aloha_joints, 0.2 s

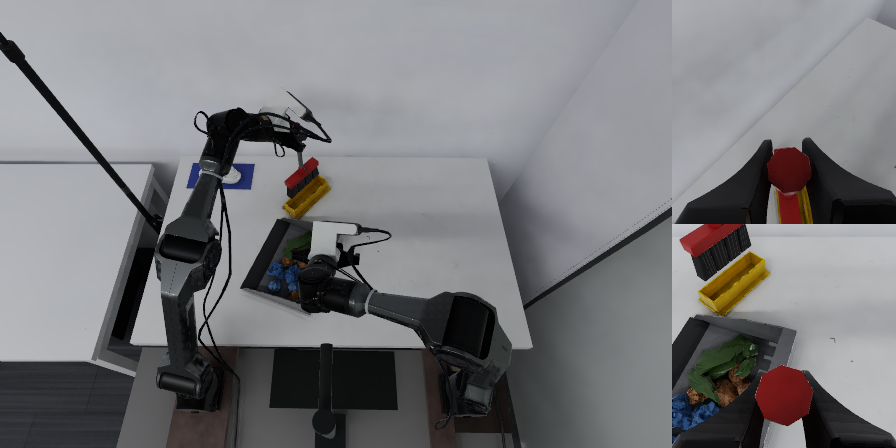R joints 69 104 -77 -53 64 96, 284 11 176, 73 -8 -68, -9 -100 2, 20. L joints -12 123 -129 -31 60 39, 539 88 276, 54 -54 -65, -72 -69 -3, 19. Camera -107 -11 957, 50 1 -87, 2 -100 0
[-0.208, 2.147, -2.260, -0.538, 1.041, 0.688, 0.22, 1.207, 1.817, -1.338, -0.920, 1.113, 1.672, 0.22]

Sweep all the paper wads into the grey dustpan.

[-0.215, 2.097, -2.249, -0.541, 1.041, 0.675, 0.00, 1.207, 1.817, -1.338, -0.920, 1.113, 1.672, 0.00]
